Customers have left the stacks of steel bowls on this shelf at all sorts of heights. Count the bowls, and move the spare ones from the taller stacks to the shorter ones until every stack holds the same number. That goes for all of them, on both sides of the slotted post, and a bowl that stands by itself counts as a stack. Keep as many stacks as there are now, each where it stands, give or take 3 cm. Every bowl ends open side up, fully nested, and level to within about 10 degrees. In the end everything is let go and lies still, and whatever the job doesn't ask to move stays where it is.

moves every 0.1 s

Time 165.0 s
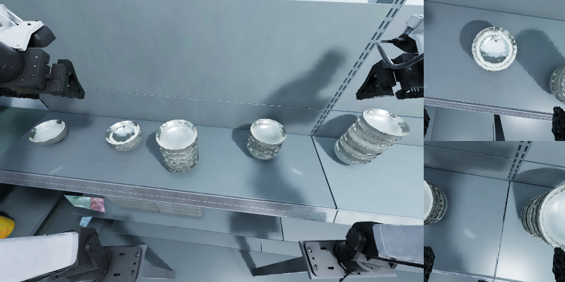C550 R598556331498589545600500505094 L421555325498587549600501502094

R501501499500502501486 L502501500500499499486
R502501499500505502486 L503501499500498499486
R505503497501511505492 L508504497499494497492
R508504496502517508500 L513506496498491495500
R511504495503521510500 L518507494498488494500
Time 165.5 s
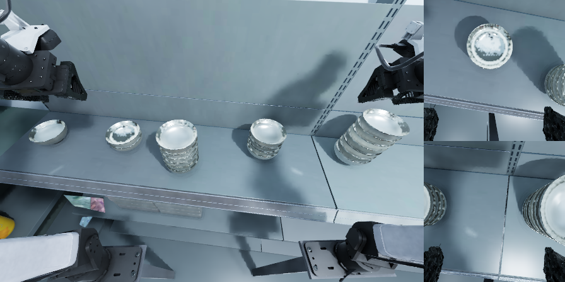C550 R598558330498590543600503499080 L423557325499588547600498505081

R511499495505524510500 L519505493499485493500
R510497496506524511500 L520505491499483492500
R509497496506525512500 L519504490500481492500
R510499496506525512500 L519504490500480492500
R509499496506525512500 L518504491499480492500
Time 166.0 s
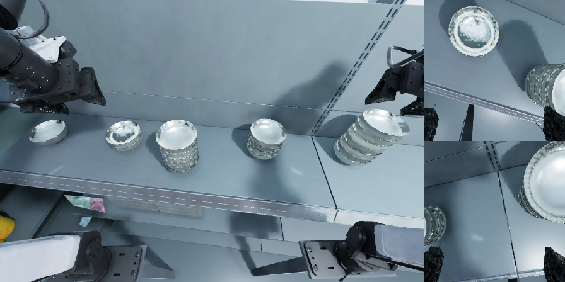C550 R604561328501590544593515468080 L433561323501591542597488523081

R508499497507525512500 L517504492500480492500
R508498497507525513500 L517505492499479492500
R509498497507525513500 L517505491499479492500
R509498497507525513500 L517504492500479492500
R508499497507525512500 L517505492500479492500
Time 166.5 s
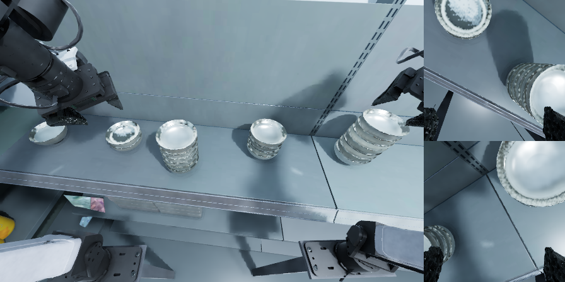C550 R608564325504589546577526442080 L442565320503592538588480542081

R507499497507525512500 L517505492500480492500
R508498497507525512500 L517504493500479492500
R509498497507525512500 L517504494500479492500
R510499497507525512500 L517504494500479492500
R509499497506525512500 L516505494500479492500
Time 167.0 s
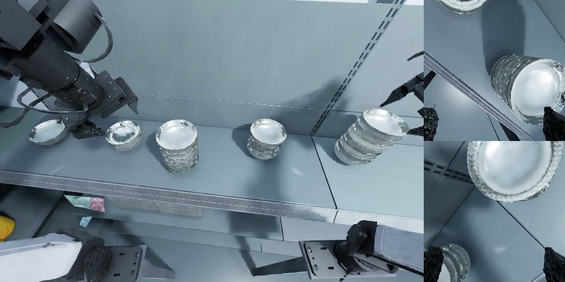C550 R612566323507588546553536423080 L451568317505593535576474560081

R509499497506525512500 L516506494500480492500
R509499497507525512500 L517506494500480492500
R509500496507525512500 L517505494500480492500
R508500496507525512500 L517505494500480492500
R508499497507525512500 L517506495500479492500
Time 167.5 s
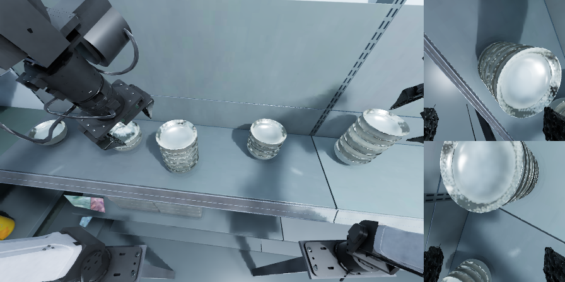C550 R615568322510588546526542413080 L459571315507594533561469573081

R508500497506525512500 L517507495499479492500
R509500496506525512500 L517507496499480492500
R509501496506525512500 L517508497499480492500
R509503497506524511500 L515512499499482494500
R507503498506522510500 L513515501499484495500
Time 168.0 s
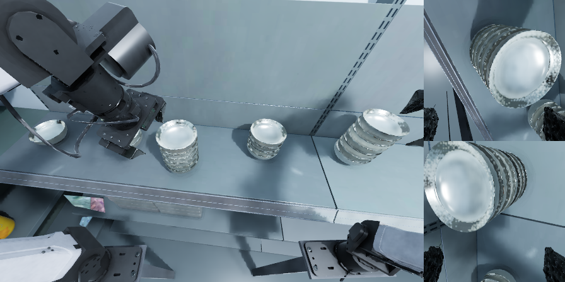C550 R620571320513589544491546412080 L468575312511594532540466585081

R505501499505516508500 L508512502499488497500
R504501502505512506500 L504511504500491499500
R503503504505508504500 L502510505501494500500
R502505505504506503500 L501512505500496501500
R502505506504505502500 L501512504500498502500
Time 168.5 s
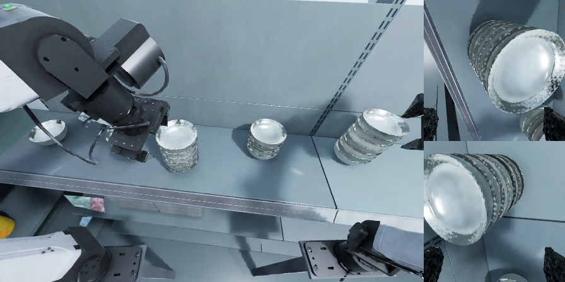C550 R621574320513589544478546414080 L470578313512594532531465589081

R502504506504504502500 L501510504
R502504506504504502500 L501511504500498502500
R502504506503503502500 L501511504
R501501505503503501500 L500509503
R500500504503502501500 L499506502
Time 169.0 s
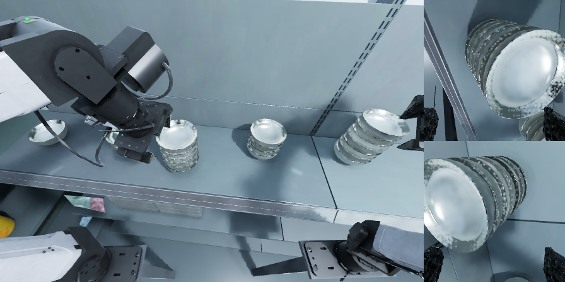C550 R622576321514588545475547416080 L471581314512594533529465589081

R500500503 L499504501
R500500502 L498504500
R499499502 L498504500
R499499502 L498504500
R499499502 L498504500
R499499501 L498504500
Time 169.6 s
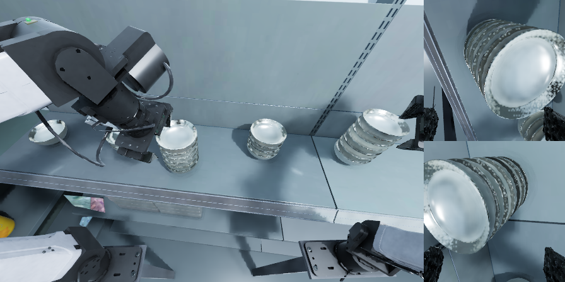C550 R622576322514588546474548416080 L471581314512594533529465589081

R499499502 L498504500
R499499502 L498503500
R499499502 L499502500
R499499501
R499499501
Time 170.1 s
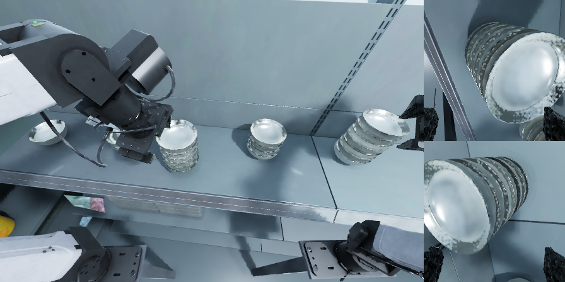C550 R622576322514588546474548416080 L470582314510594533530466589081

R499499501
R498499501
R498499501
R498499501
hold
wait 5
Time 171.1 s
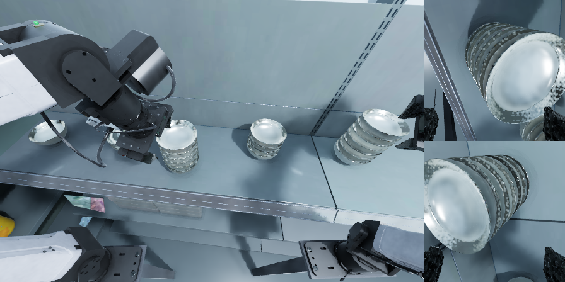C550 R622576322514588546473548417080 L470582314510594533530466589081

hold
R503505504 L503508501
R506511508 L506516502
R505511508 L506514502
R506512510 L506512506
R506513511 L506509508503499498500
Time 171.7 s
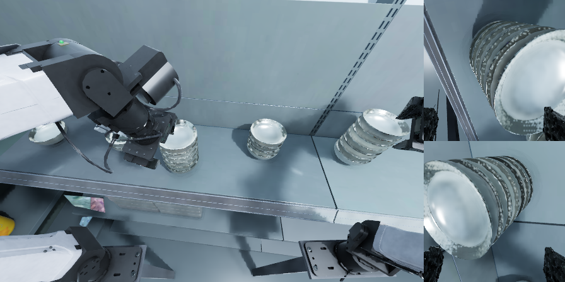C550 R623579324514587548473550418080 L472587314509595531530468590081

R507516511 L506511508503499498500
R506515510 L505510507
R505513509 L505507507
R504511509 L505505507
R503512508 L504506507
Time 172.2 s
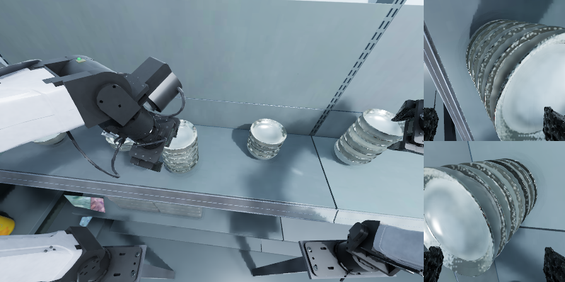C550 R624582326515587548473550418080 L473592315509594532530467589081

R503512508 L504506507
R502511507 L503504506
R502509506 L502502505
R501508505 L501500504
R500507504 L501500503
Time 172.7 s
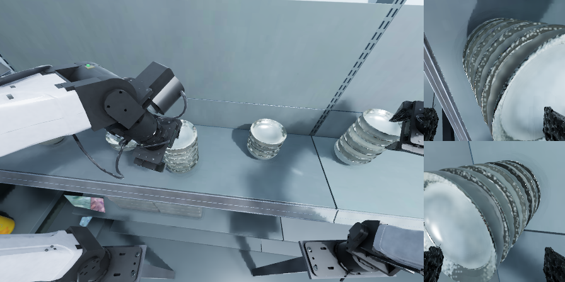C550 R625584327515586548472551418080 L474594316510594532530466589081

R500507504 L501499503
R499507503 L500499503
R499507503497499501500 L500499502
R499507503497499501500 L500499502
R500507503497499501500 L500499502
R500506502 L500499502
R500506502 L500499502
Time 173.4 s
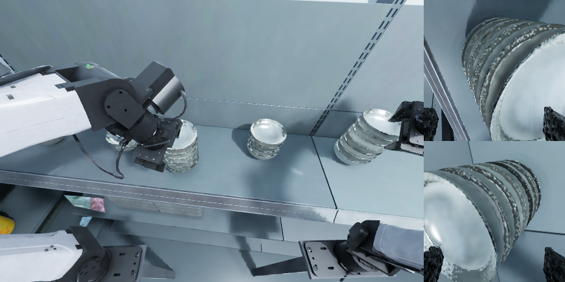C550 R625584327515586548472550418080 L474594316510594533530466589081

R500505502 L500499502
R500505502
R500505502
R500505502
R500505502
R499504502
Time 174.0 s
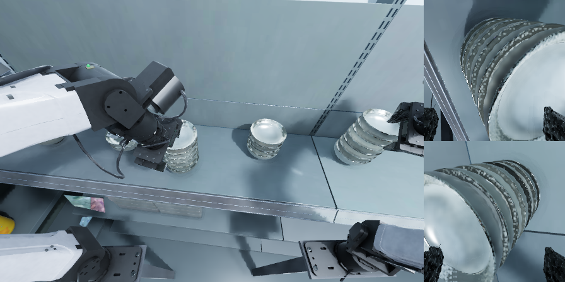C550 R625585327514587547472549418080 L474594316510594533529465589081

R499501502
hold
hold
hold
R501499501500500499462 L499499501500500500462
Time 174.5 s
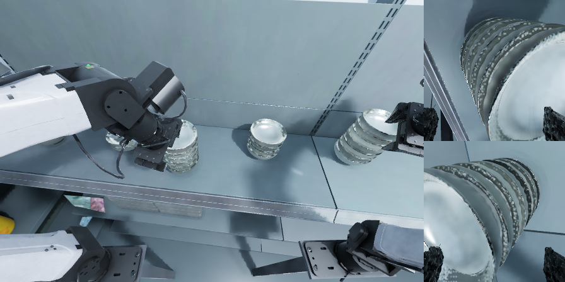C550 R625586328513588547473548417071 L474594316510594533529465589072

R501499501500500499462 L498498501500500500462
R501498501500500499460 L499498500500501500460
R501499501500500499460 L499498500500501500460
R501499500500500499467 L499498500500501500467
R501498500500500499490 L499498500499501500489
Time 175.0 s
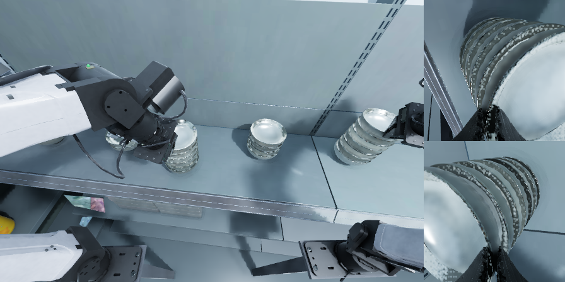C550 R624586328513588547473548417009 L474593317510594533529465589010

R501498500500500499492 L499498500499501500491
R502498500500500499492 L499498500500501500491
R501498500500500499492 L500497499500501500491
R501491500 L500492499
R501484500 L500485499
R499466500 L498469500
R496450500 L497453501
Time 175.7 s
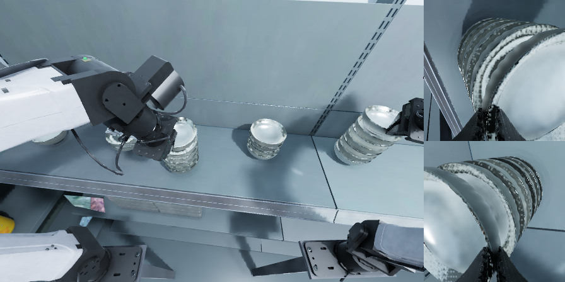C550 R625583329513588546473548417009 L474592317510594533529465589010

R482453497501496499492 L487453501500499500491
R469465492499494500492 L476462500498497501491
R469485487496495502492 L474479495496497502491
R465489485497495501492 L470488495495497502491
R464487486499494499492 L468491497496498501491
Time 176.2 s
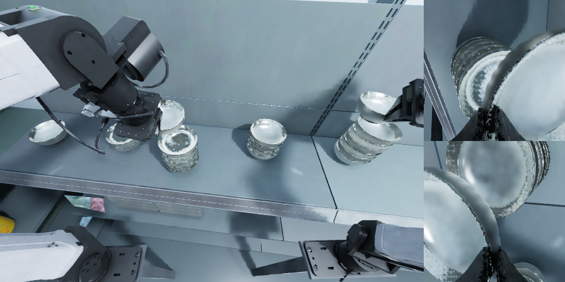C550 R613572330506588547482547414009 L465579321506593535522464591010

R461486488501493498492 L465490500498497499491
R461489488501493498492 L465488501500497498491
R462493488501494498492 L466488501501498497491
R464497488500495498492 L468488500501498497491
R464500487499495498492 L467491499501498497491
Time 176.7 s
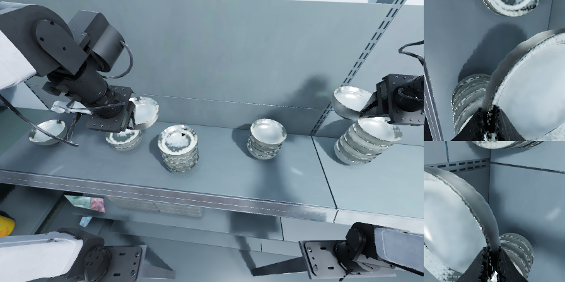C550 R595569329499587549497549413009 L448579325501594533511467594010

R465501487499496498492 L468493499501499497491
R467501488499496498492 L470495499502499497491
R468500488500496498492 L470498499502499498491
R468499489500496498492 L471500500502499498491
R470500489501497498492 L472500503503499497491
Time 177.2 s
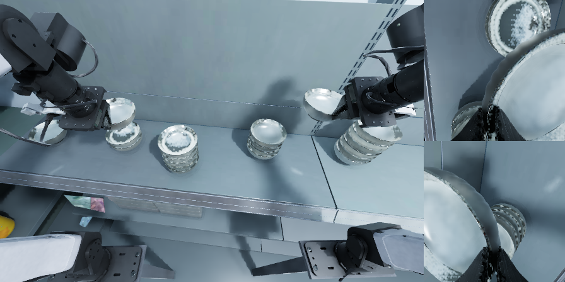C550 R576570327491588547510548413009 L432581326497595531502469595010

R470500491501497498492 L472500507504499497491
R470500493501497498492 L472502511504499497491
R471500495501497497492 L473504513504499498491
R469500498501496497492 L472506515503499498491
R468498500502496498492 L471506516504499498491
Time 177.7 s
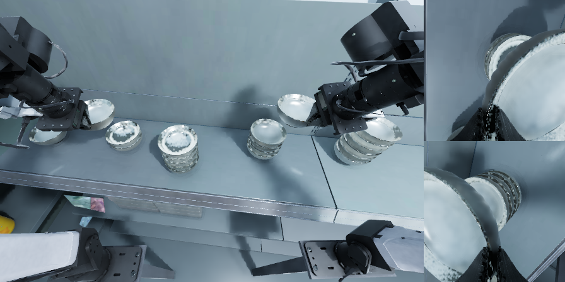C550 R560572323486589543522546414009 L417583327494595530493469595010

R468494502503496499492 L471505516504498498491
R466490505505496500492 L469504518505498498491
R464489507506496500492 L469502519505498498491
R464489507506495500492 L469500520506498498491
R463490507506495501492 L467496522507498499491
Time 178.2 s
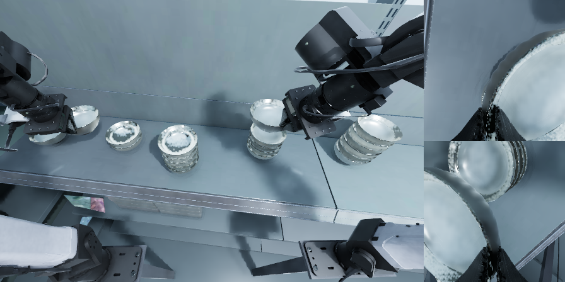C550 R543573321482590539534543417009 L403590329493596526484473595010

R462489508507495501492 L466493524509497500491
R462489508507495502492 L466492524509497500491
R460489508507494502492 L465494523508497500491
R459488508506494502492 L464494523508497500491
R460488508506494502492 L465494523508497501491
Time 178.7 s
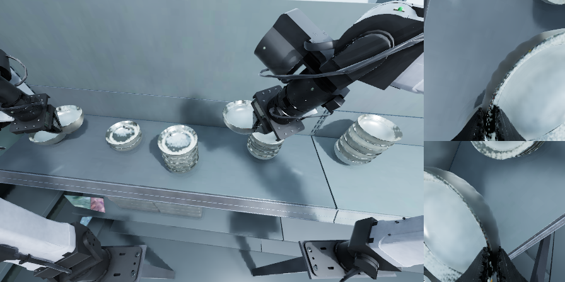C550 R527574320476590537545544422009 L388593333491596526475472593010

R459489508506494502492 L464495523508496501491
R459490507506493502492 L463495523507496501491
R460490507506493502492 L463494523507496501491
R458490507505492502492 L462495522507496501491
R457490507505492502492 L462495522507496501491
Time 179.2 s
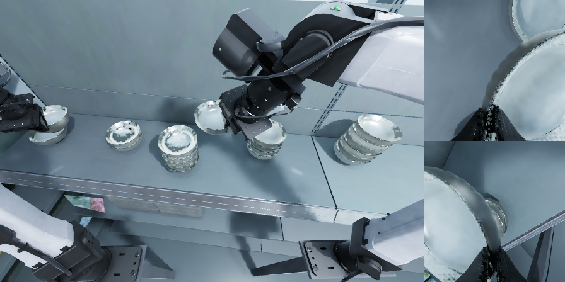C550 R510574320472589535553545428009 L374596337488596526466472590010

R458491506505491502492 L463496521507496501491
R460494503504490501492 L463498521507496501491
R463495502504490501492 L467498519506497501491
R467495502504491501492 L471497518506497501491
R472495501503491501492 L476496517506498501491
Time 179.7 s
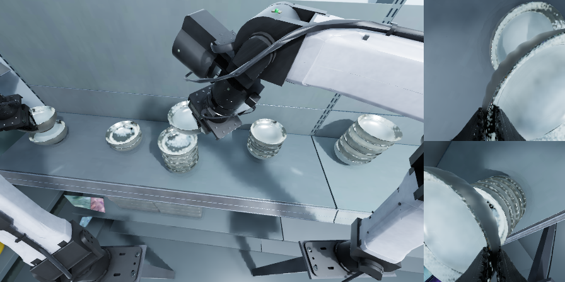C550 R496575320468589533559546434009 L361600341486596525460471587010

R482494502503493501492 L484494514506499501491
R487498503503495501492 L488496513506499501491
R491501502502496501492 L490498512506499501491
R490503502502496501492 L490500513506499501491
R489505502502496501492 L490502512506499501491
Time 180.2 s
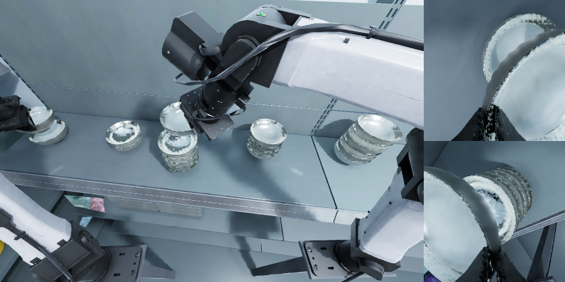C550 R491575319466588532562547437009 L357602342485595526459470586010

R489507502502496501492 L491503511505500501491
R490508502502496501492 L492503510505500500491
R491510502502496500492 L493505509505499499491
R492509502502496500492 L494505509504499499491
R493507502502497500492 L496503508504500499491
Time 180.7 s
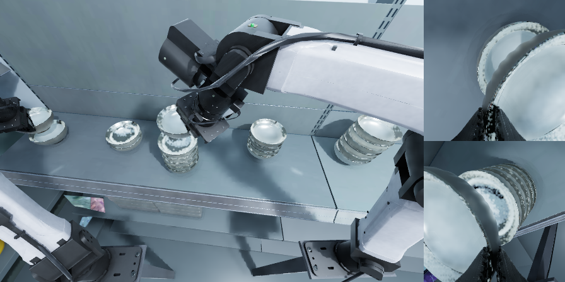C550 R489578319465588532562548438009 L355604343484595527458469585010

R495505502502497500492 L498501508504500499491
R496503503502498500492 L498500508504500499491
R496503503 L499499507504500499491
R497503502 L499499507504500499491
R497503502 L499499507504500499491
R497503502 L499499507504500499491
R497503502 L499499507504500499491
R497503502 L499500507504500499491
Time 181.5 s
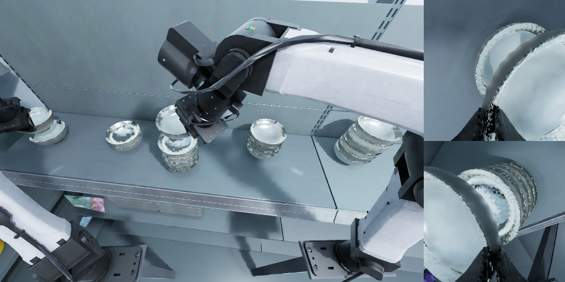C550 R488578319464588532562548438009 L355604343483595527458468585010

R497503502 L499500506503500499491
R497503502 L500500504
R497503502 L500501503
R497503503 L500500503
R498503502 L500500503
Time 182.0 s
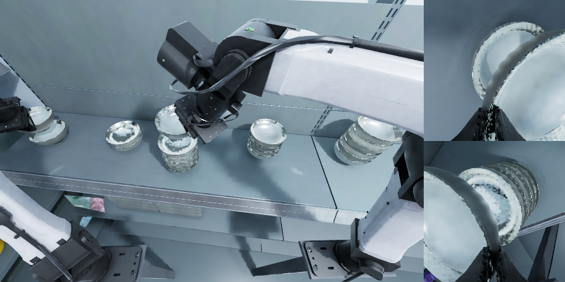C550 R488578319464587532563548439009 L354604344483594528458467585010

R499503502 L500500503
R500501502 L500500503
R499501502 L500499503
L500500503
L500499503
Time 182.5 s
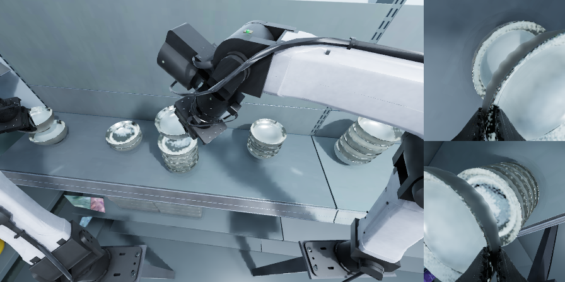C550 R488579320464588532563548439009 L355604344484594528458467585010

L500499502
L500498502
L500498502
L500499502
L500498502
L500498502
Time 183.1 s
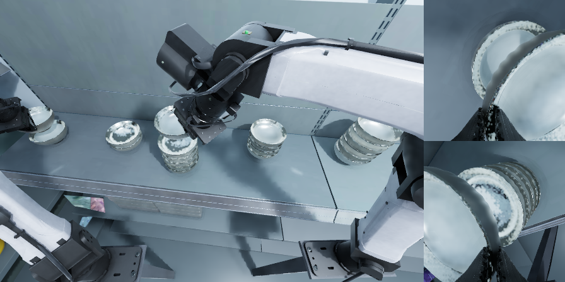C550 R487579320464587532564549440009 L355604344484594529458467585010

L500499502
R497499500 L500505504
R493500499 L499511506
R491506498 L500518506
R491509498 L501524505
R494503500 L502518504
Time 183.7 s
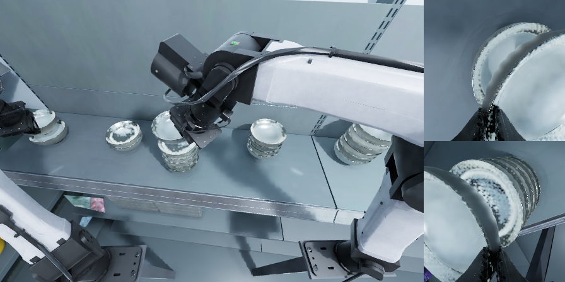C550 R485582319464588531565547441009 L354609345484595528458468585010

R498508502 L501512505
R500509502 L500506505
R501510502 L501506505
R501506502 L502507503
R500502502501502502492 L502506503
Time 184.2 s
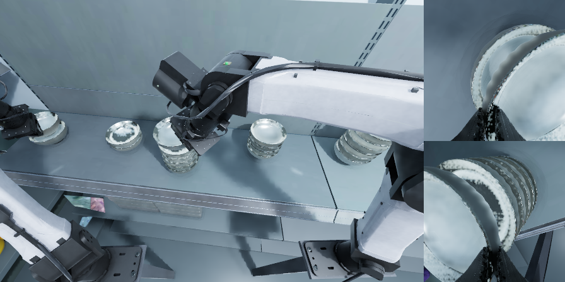C550 R485588319465589531566546441009 L354612346484594529458466584010

R500501502502502502492 L502506502
R500500502502502502492 L503505502
R501500501501502502492 L504505502
R501498501501502502492 L504504502
R501496501501502502492 L503503502
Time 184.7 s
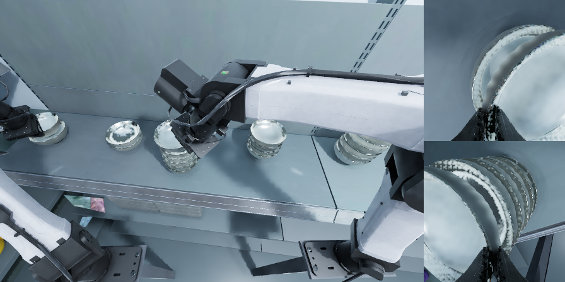C550 R485591319465589531566546441009 L353613346483594529458466584010

R502495501501502502492 L503503502
R502494501 L503503502
R502494500 L503502502
R502493500 L503502502
R503493500 L503503501
R503493500 L503503501
R503493500 L503503502
R503493500 L503503502
R503492500 L503502502
R503492500 L503502502
R503492500 L503502502
R503492500 L503502502
R503493500 L503502502
R503493500 L503502501
R503493500 L502502501
R502492500
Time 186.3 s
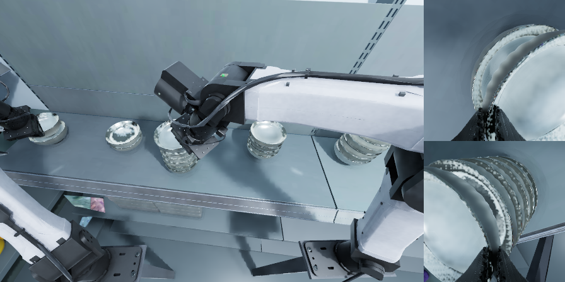C550 R484592319465588531566547441009 L354613346484594530458466584010

R502492500
R502492500
R502492500
R502492500
R502492500
R502493500
R502495500
R501498500
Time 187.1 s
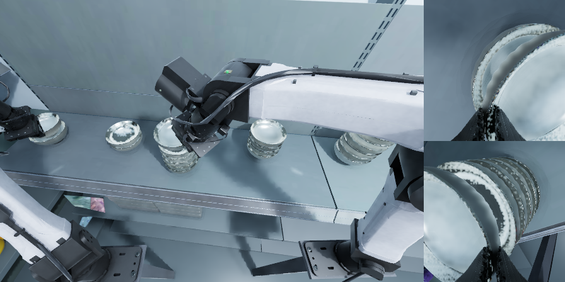C550 R485590319464587532564548441009 L354613346484594530458466584010

hold
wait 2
R501506500 L501504500
R501510499 L501508500
R500511500 L501508500
R498507501 L500507501
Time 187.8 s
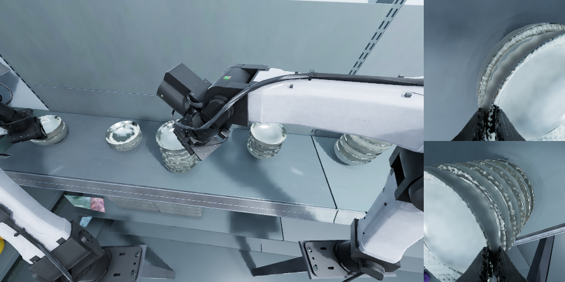C550 R485592319465588532565547440009 L354616345485594529457467584010

R497503501501500501528 L499502502501500501527
R498502500500500501528 L499500502501500501527
R499502500500500500520 L500500500500500500521
R500503499
R500504498 L502501498
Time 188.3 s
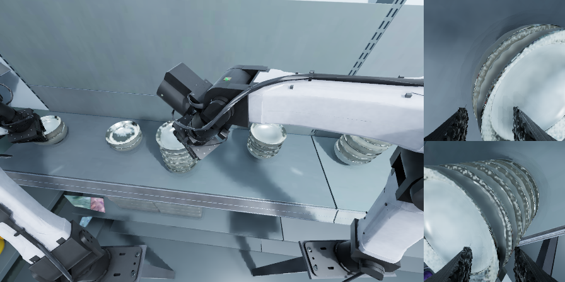C550 R485592320464587533564549441035 L353616346484594531458465584036

R500504498 L502501498
R503498496499499499540 L503495496499500500540
R506492493499499499540 L504489493499500500540
R520482489499502499525 L513476487499502499525
R533474486499504499506 L522464482499503500505
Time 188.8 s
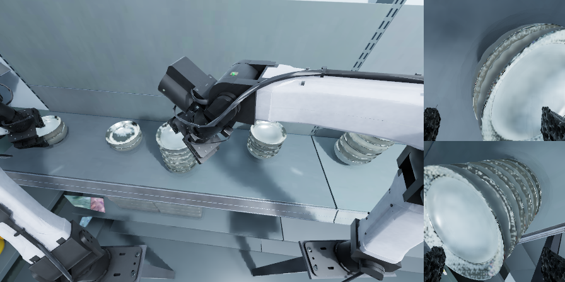C550 R486587319461585535562552441078 L354615346484594531458465584078

R546482487498507497500 L534459478499505500500
R552494491497509495500 L542458478500507501500
R552507496496511493500 L546464481499509500500
R553514499495512492500 L548473481498510499500
R555513502495513493500 L548479480497511499500
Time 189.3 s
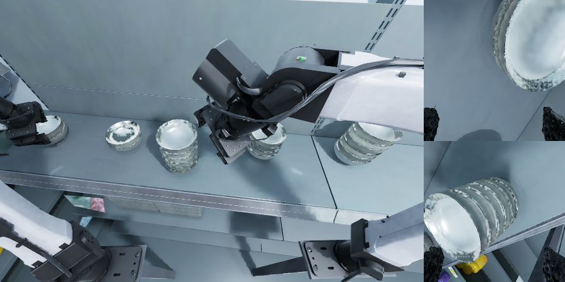C550 R500580316463584539555554436080 L365606342485593533463463585079

R554510502496513494500 L547481478497510499500
R553507501496513495500 L547478479498510500500
R553508501496512495500 L547476480499510500500
R552510500496512494500 L546478479499510500500
R553511500495512494500 L546479479498510500500
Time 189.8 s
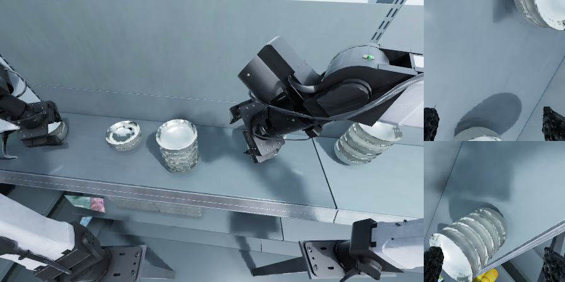C550 R520578317469584545543554428080 L383601338489593535473463589079

R553510499495512494500 L547481477498510500500
R552511498495512494500 L546482477497510500500
R552511497495512494500 L546482476497510500500
R552511497494512494500 L545482476497509500500
R552511497494511494500 L543484475497508500500
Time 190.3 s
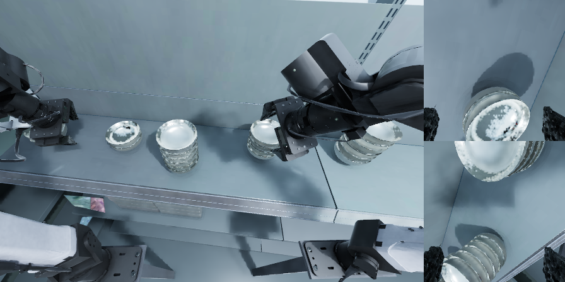C550 R537577318475584549532555423080 L398596335493593537484463591079

R552511496494511494500 L543485473497507500500
R551512494493510494500 L543485472497507500500
R549512494493509494500 L541486472496506500500
R548512493492508494500 L540486472496506501500
R547513492492507494500 L539487471496505501500
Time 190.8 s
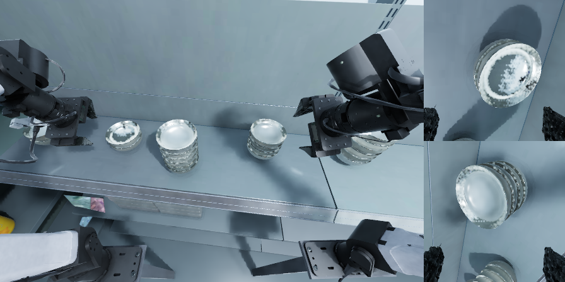C550 R558576320487583555514556418080 L417591331500592539497461592079

R544513491491506495500 L536488470495505502500
R543513490491505496500 L535488470495504502500
R542513490490504497500 L534488470495504503500
R540513490490503497500 L532488471496504503500
R538512490490502498500 L530486471497504503500
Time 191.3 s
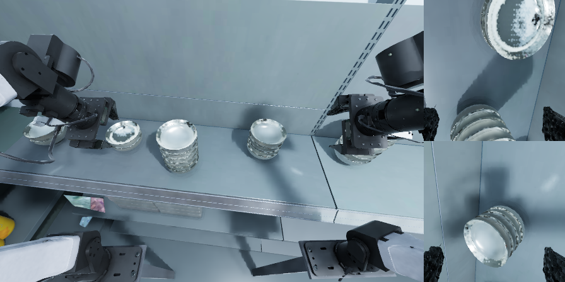C550 R578575321498583556500556417080 L435588326506593537508463592079

R537513490490502499500 L529485472497503503500
R535512491491502500500 L528485473498503504500
R534511492491502501500 L528482474499503504500
R533511493492501501500 L527478476500503504500
R532510494492501502500 L525476479501502504500
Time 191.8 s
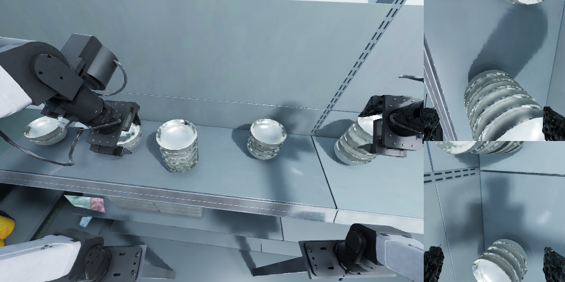C550 R596575320509584554488554417080 L452585320510594534519465592080

R532508495493501503500 L524476480501502504500
R532507498493501503500 L524479479501502504500
R531505500494501504500 L522481480500502504500
R532504503496501504500 L520486483500501504500
R533504505497501504500 L518491486499501505500
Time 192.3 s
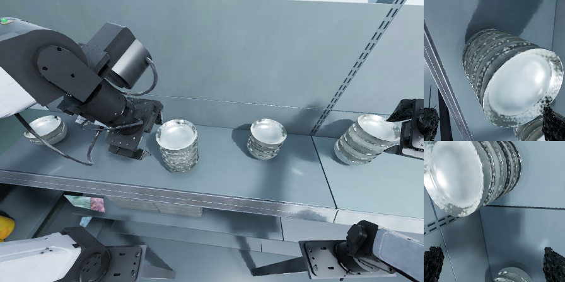C550 R613577318515586548476550417080 L468580315514593534527463589080

R530504507498501503500 L514494488499500505500
R523512516499498503500 L508504495500499505500
R517517521501497502500 L501511501501498505500
R514521524501496502500 L498516504501498505500
R509520518501497503500 L496514504501499504500
